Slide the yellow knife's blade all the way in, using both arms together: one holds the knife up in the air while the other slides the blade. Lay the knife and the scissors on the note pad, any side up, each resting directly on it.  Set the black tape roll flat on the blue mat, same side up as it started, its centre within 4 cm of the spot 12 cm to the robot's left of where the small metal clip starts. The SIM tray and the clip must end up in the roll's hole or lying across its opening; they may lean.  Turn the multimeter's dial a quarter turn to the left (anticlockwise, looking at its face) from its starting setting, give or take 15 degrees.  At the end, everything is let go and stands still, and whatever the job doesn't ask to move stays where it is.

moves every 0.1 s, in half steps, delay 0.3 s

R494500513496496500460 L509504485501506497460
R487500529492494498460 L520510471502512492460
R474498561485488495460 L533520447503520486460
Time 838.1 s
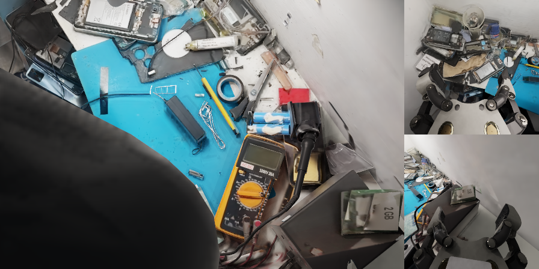C581 R566685238521529593598498478121e492647132 L441688361557561555571497430121e398678253

R463498581479482496460 L541528430501528483460e457492449
R451492603474476495460 L549534416502532480460e444486447
R445492616471472494460 L552542409503536482460
R431490620472470493469 L554544404502536480460
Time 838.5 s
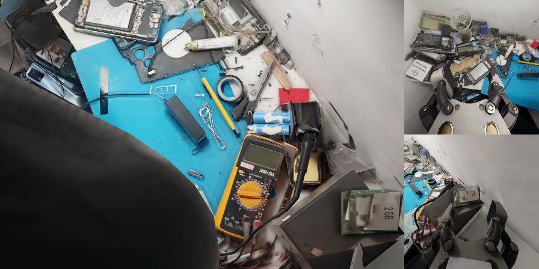C581 R563687245517539591599495484071e497650133 L447690354568554549562494422071e396678247

R426494616471470492483 L556540407501536478466e467486469
R415500606470468493494 L554538408501534478481e428476490
R408504599470468493500 L553542407503536482500
R403514587470470493500 L545540413501534486500
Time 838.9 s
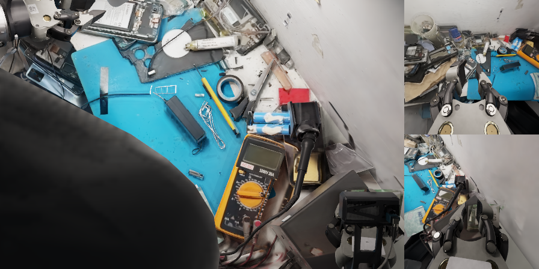C581 R551690266503560580600492502020e518662142 L458695336586541531538490408011e389675239

R399522581471472492500 L538534428499528487500e444478535
R402538574471472494500e545520650 L527524448501520490500e461482531
R403552571469472496500e534506648 L518522461501516494500
R426566559468474494500 L510510482501508497500
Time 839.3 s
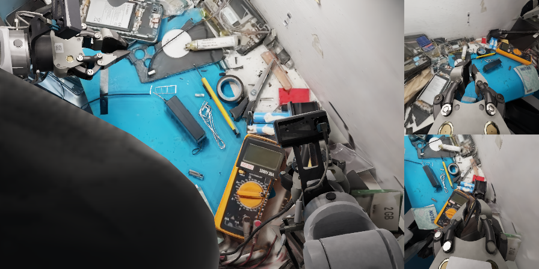C581 R532695282492578562597491524017e538674168 L469701319596526510514488402000e376671240

R432570554471476494500 L504504495e472484524
R452564541475480494500e525476595 Le461478529
R465556531481484495500e516478575 L499504494
R481538523488490496500 L500504496
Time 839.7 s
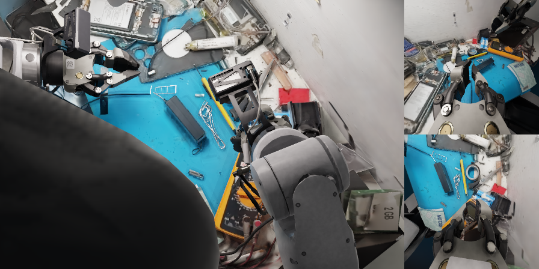C581 R513708294484590540590497543017e544676195 L472704313597522503505489401000e372669244

R485526514492492498500 Le474482523
R493510507e512488519 Le471480525
R498502504e515488509 L499504494
R507500503
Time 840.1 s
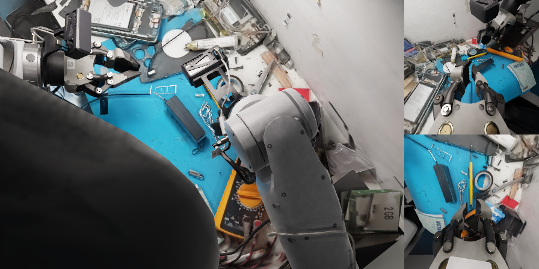C581 R507718299483595526585501552017e546673208 L472704312598522502505489401000e368667247

hold
hold
hold
hold
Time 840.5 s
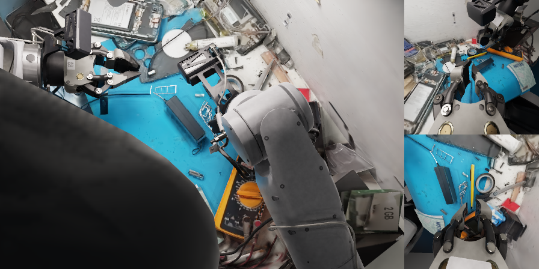C581 R506719299483595525584501554017e547672210 L472704312597523502504489401000e365665250

hold
hold
hold
R500508500
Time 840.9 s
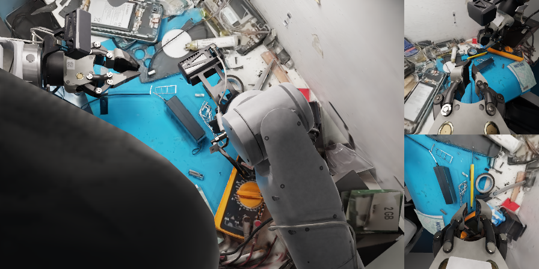C581 R506719299483595525584501554017e547672210 L472704312597523502505489401000e365665250

R500518500
R501534497
R499548494e519488500
R499546494e524484504
R510534496
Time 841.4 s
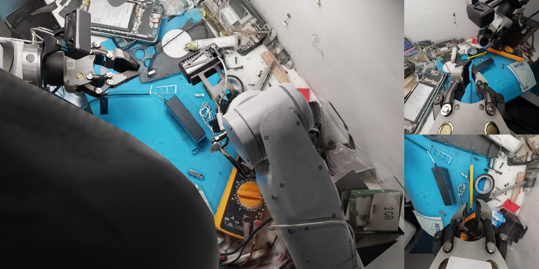C581 R506721300483595526585501553017e548672210 L472704312597523502505489401000e364665250

R504522500
R502516499
R499510498
R496506498e508494505
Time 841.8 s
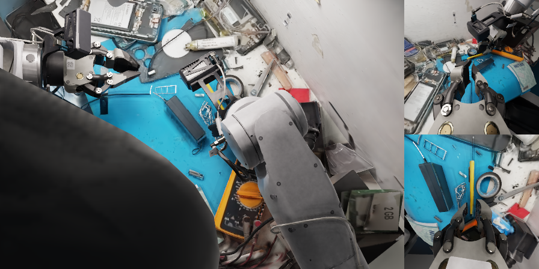C581 R506729299483595525585501553017e550670210 L472704312597523502505489401000e364665250

R496502498e508494505
hold
hold
hold
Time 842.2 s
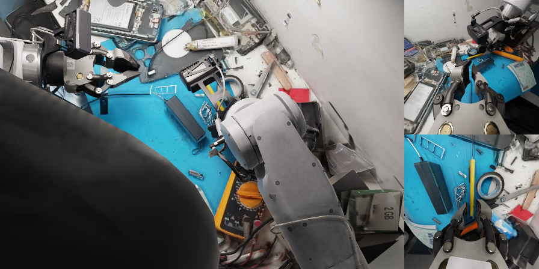C581 R506731299483595525585502553017e550670210 L472704312597523502505489401000e364665250

hold
R500500500500500500483
R500500500500500500483
R500500500500500500493
R500500500500500500493
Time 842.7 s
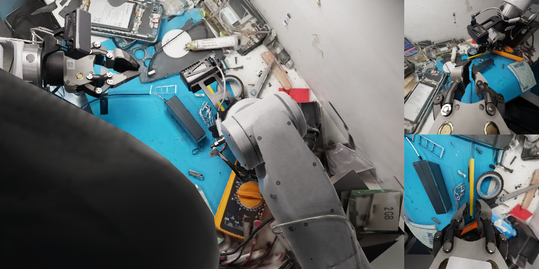C581 R506731299483595525584501553012e551670210 L472704312597523502505489401000e364665250

R500500500500500500493
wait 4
R500490500
R500480500
R499458503 Le478480525
R501440502e527476517 Le472474534
R492432486494502513493e537470510 L507506496
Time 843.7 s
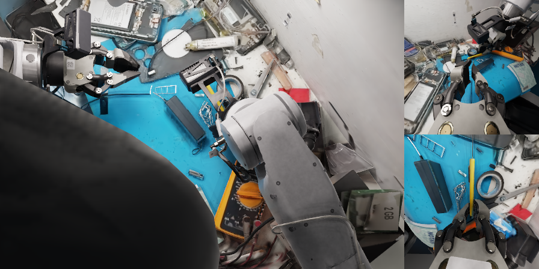C581 R506730299483595525584501554007e551669211 L472704312597523502505489401000e364664251

R488436470486502523493 L516506499
R485452453480506536493 L528514504
R476464442476508545493 L538520505e508502535
R481480442477506540493e532482468 L548520506e513504541
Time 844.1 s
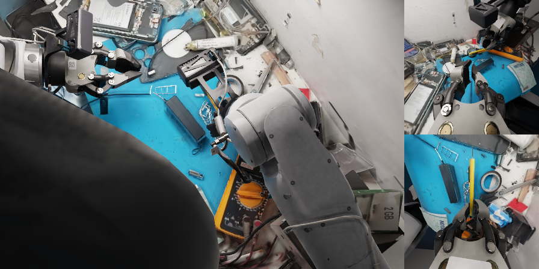C581 R503718296476595520584510553007e556666211 L473704312597522501504489401000e362663254

R484484451482504532493e536476475 L549524503
R496490467485504518493 L543522504
R497494480491504512493 L534518505
R498498489495502508493e521480496 L522514505
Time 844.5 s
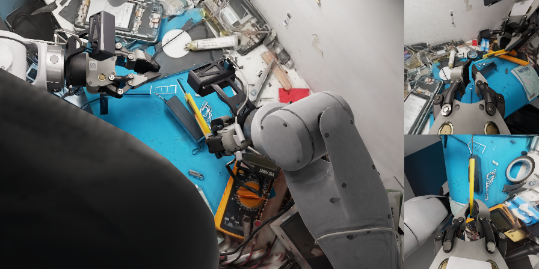C581 R498710285449586507578542546007e560664207 L482707312597522501504489401000e366665258

R501502494e526472505 L515512505
R507502500 L505510504e494494518
R506502501 L498506504e489490516
L493506504
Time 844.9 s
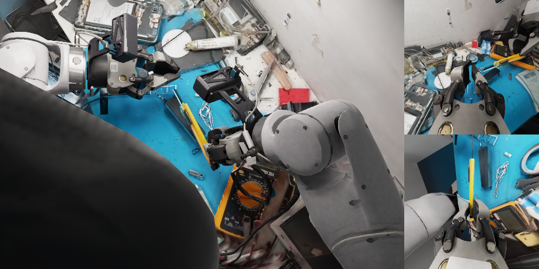C581 R496709281442581503574552542007e563661204 L489710313598522501504489401000e372668260

L493506504
L493506504
L493506504
L497504502
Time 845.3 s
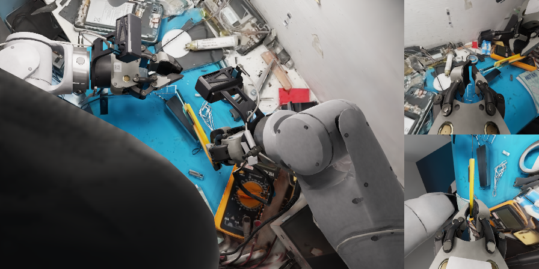C581 R497709281443582503575551542007e565659205 L490710313598522501504489401000e372668261

hold
hold
hold
hold
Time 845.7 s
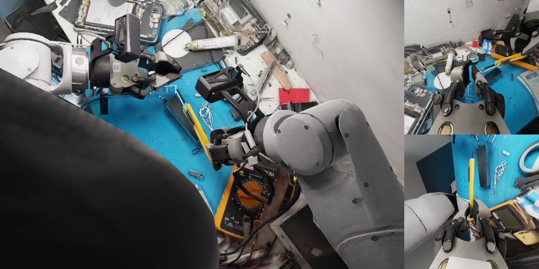C581 R497709281442582503575551542007e565659205 L490711313597522502504489401000e371668262

hold
L501500497
L503500493
L508500483
L512500478
L515500472
L516500469
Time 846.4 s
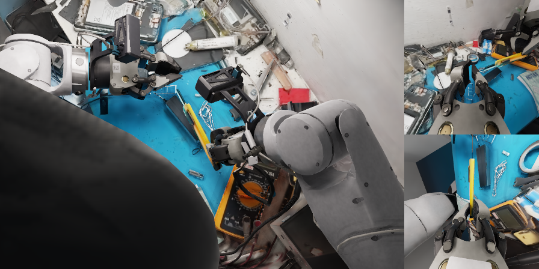C581 R497709281442582503575551542007e565659205 L490711313597523502505489401000e371668262

L519500465
L519498462
L517498466
L513498471
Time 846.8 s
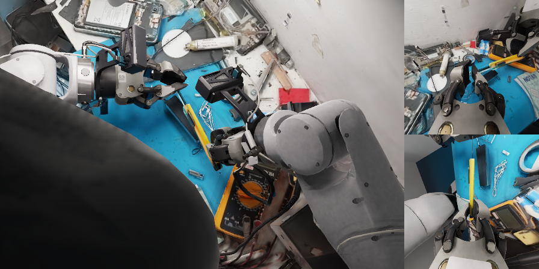C581 R497709281442582503575551542007e565659205 L492711308597523503505489401000e372668259

L511498479
L508498483
L504500488
L504500491
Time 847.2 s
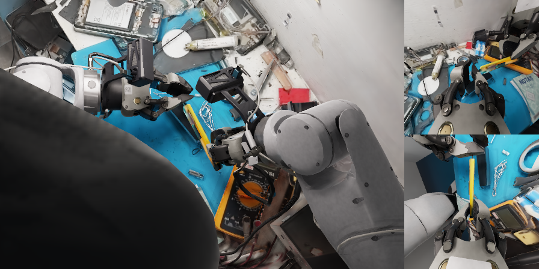C581 R497709281443582503575551542007e565659205 L495711303597523503505489401000e372669257

L503498493
L503498493
L503498493
L501498494
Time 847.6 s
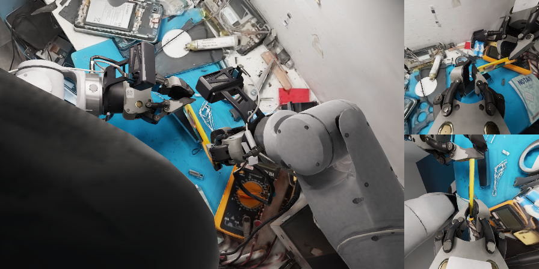C581 R497709281443582503575551542007e566659204 L495711302597523502505489401000e372669257

L502500496
hold
R497502488503502493493
R498504473505504490493
R496508444509504480493 L507502503497498511500
R499516421511506472493e532472445 L510506513497496523500
R492518399512506467493e532468438 L520502525498494539500
R497518389514508461493 L528506534498492550500
R490516389514506466493 L540498539498492558500
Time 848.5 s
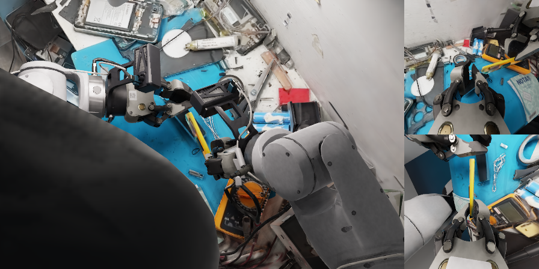C581 R497710275452587511582540541007e568658199 L496713301596529502506487401000e373670257

R487520391511506468493 L543502539496492566500
R490538415505504478493 L548496541498492565500
R489552436502500487493 L548498541497494563500
R500554462499502494493 L540502534496494554500
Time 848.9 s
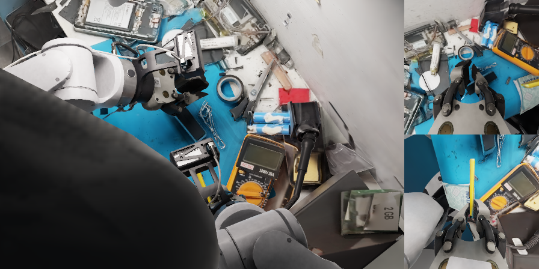C581 R498713257480595525592510538007e571654189 L500718307575566505517488402000e384673264

R500552477 L534500533498494546500
R504542488 L524502523499496533500
R503534486 L518500517500498523500
R501524490 L506502510500498512500e517476539
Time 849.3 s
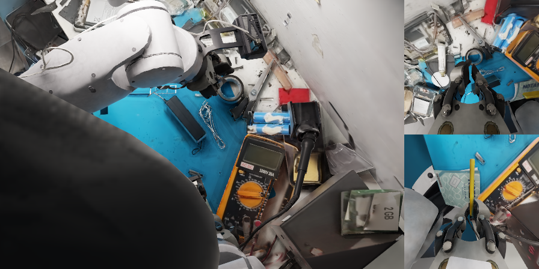C581 R496722248488595529593501536007e570656184 L507719313539592505526494403000e410673278

R501520490 L502500508e494480536
R500512493 L493502511
R498506492 L495500508
R499504494 L497500507
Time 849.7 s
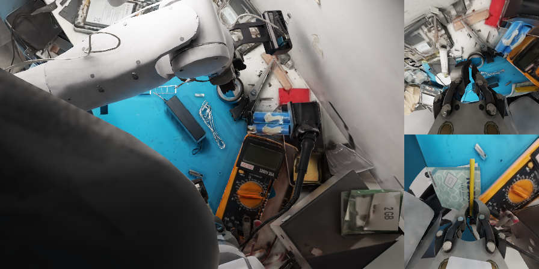C581 R497727247488595529593501536007e569656183 L510720315526596505527497404000e421668284

R499504494 L499500506
R500504493 L498500504
R500504493
R500502496
hold
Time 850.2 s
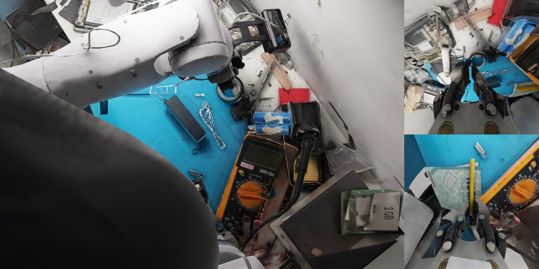C581 R497728247488595528593501536007e569656183 L510720316526596505527498404000e420667286

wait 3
R502502499500500500514 L501508502500500500520
R502500499500500500505 L503518501500500500520
L500534500498500501515
L500544496e495494510
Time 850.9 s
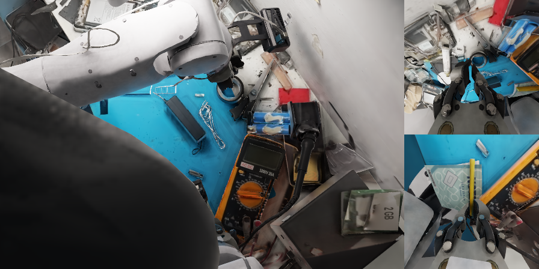C581 R497729247488595528593501536008e569656183 L510720316526596506528498404002e420667286

R500488500 L498542497e493492516
R500474500 L497534502
R504452510 L498524501
R508436516 L499518498
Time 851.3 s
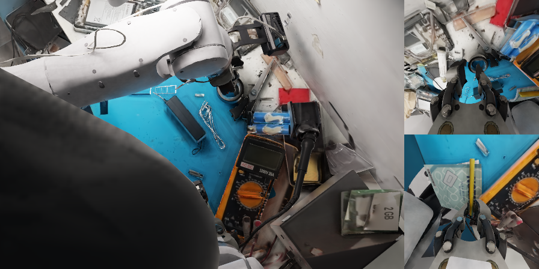C581 R497728246488595527593501536012e569656183 L510726316527596505528497404019e420667287

R521436534 L500510496
R532446548 L500504496e495490515
R534464547 L500502496e494488520
R525476536 L498500504
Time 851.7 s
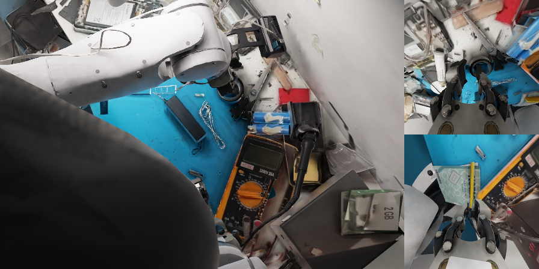C581 R497719247487596526593502537012e571654184 L510730317526596505528497404019e419666288

R513490518
R506496510
R502498503
R502498503
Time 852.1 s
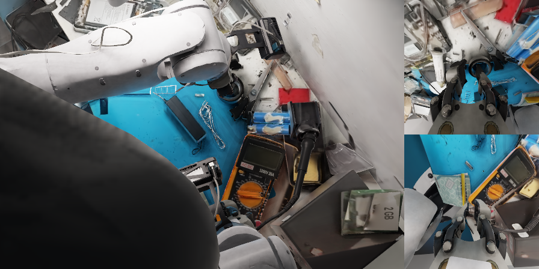C581 R502713254487595527593502537012e573652186 L510730316526596505528497404019e418665290

hold
hold
hold
hold
hold
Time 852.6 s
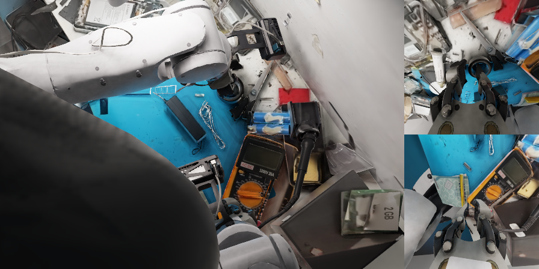C581 R502713254488595527593501536012e573652187 L510730316526596505528497404019e419665290

R504498507501490497510 L498502501500500500481
R508496514500480496510 L500502500500500500481
R520492525500464493507 L500500500500500500490
R527486537501450490500 L500500500500500500490
R538482547502442487500 L500500500500500500490e496490517
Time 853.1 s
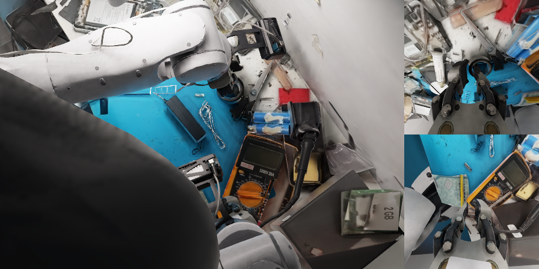C581 R503712255487596527591501541018e573651188 L510731316526596505528498404011e418665290

R541482552502436487500 Le495486519
R544478553502434487500e519460542 L498488504
R545476550502434487500e517458543 L498478501
R545474547503434486500 L501452497
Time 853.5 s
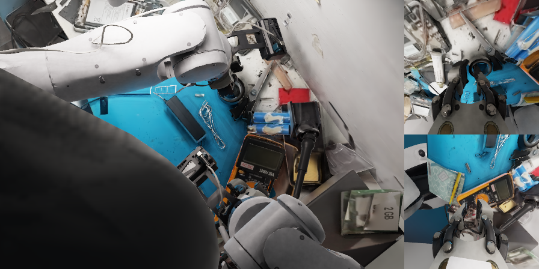C581 R507710260484597520567496574022e576647193 L510730316526596505528497404011e418664291

R543474544502432487500 L499434498
R544474541502432487500 L481442488e468478532
R545472538502434487500 L461460475e446480531
R546470533500434488500e522340566 L427482458
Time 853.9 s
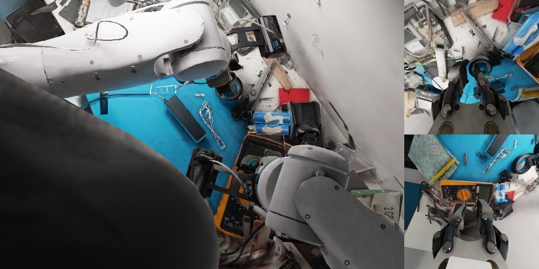C581 R516706268484598512521492598022e579639200 L509725316525597505528498404011e416663293

R546468533500432488500e508248589 L411494442
R576460528501422478500e481228587 L396504430
R601452527499410472500e454248570 L395504428e392474500
R614448521497402469500e444288553 L399502431e397462504
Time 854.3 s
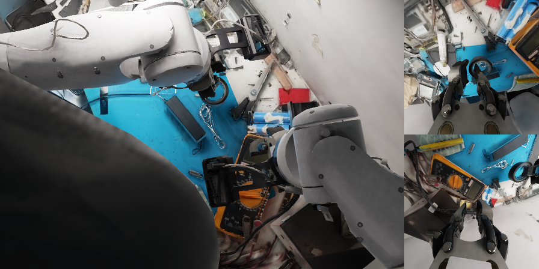C581 R520701274484599506476490597022e580627209 L499717310526596506528498404011e405660297

R622446519495396468500e435314543 L403502438
R619446511492400467500e430338536 L428518448
R614450503489406467500e431362528 L445534461
R597458497489428471500e440396521 L468544475
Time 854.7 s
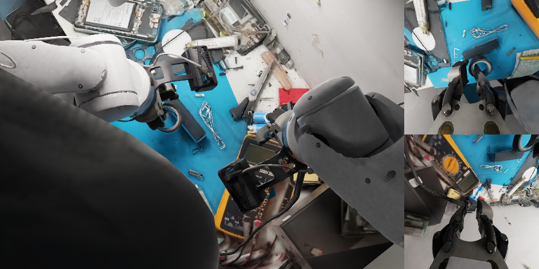C581 R526697280487599507441487580022e578599220 L479717298526596506528498404011e385657295

R570468499494456478500e458434512 L485548483e494494501
R530486503498484489500 L495542491e502494508
R504498500 L493532497
L496522498
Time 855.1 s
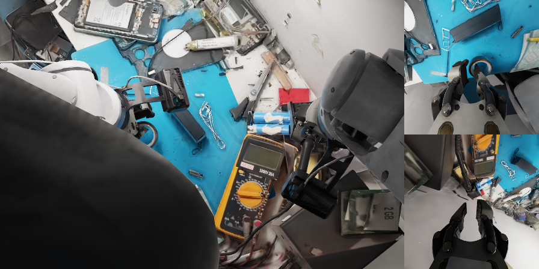C581 R541690282499600501410499543022e569580224 L471724292527596506528498404011e375655292

L499518494
L498512492
L498506492
L499502494
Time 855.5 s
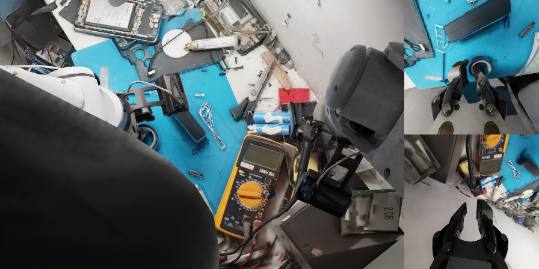C581 R543689282502600500408502539022e567577225 L470730292526596506528498404011e376655292

L497502495
L497502495
L497502495
hold
hold
